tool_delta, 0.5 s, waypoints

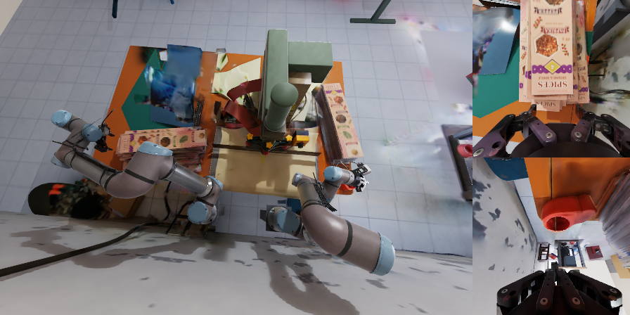R 707 1004 142, 86 50 -8, 8 0 100, 1. L -802 959 385, 0 100 0, 6 0 -100, 87. Camera 1182, -3 96 28, 100 3 0

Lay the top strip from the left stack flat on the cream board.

R500500500500500500499 L498499503500499499501
